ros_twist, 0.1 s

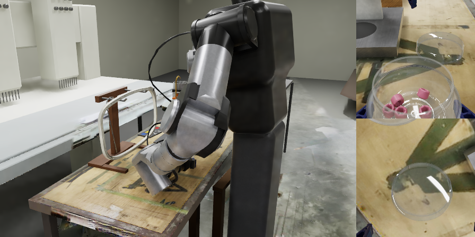R 162 -39 63, -1 3 -100, 94 -34 -2, 88. L 180 85 18, 17 -96 -21, -98 -17 0, 72. Camera -344 993 497, 49 -82 -30, -86 -52 0

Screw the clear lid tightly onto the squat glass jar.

right_twist: {linear: {x: -0.013, y: 0.024, z: 0.004}, angular: {x: -0.07, y: -0.07, z: -0.03}}
right_gripper: {position: 0.088}
left_twist: {linear: {x: 0.000, y: 0.000, z: 0.000}, angular: {x: 0.00, y: 0.00, z: 0.00}}
left_gripper: {position: 0.032}
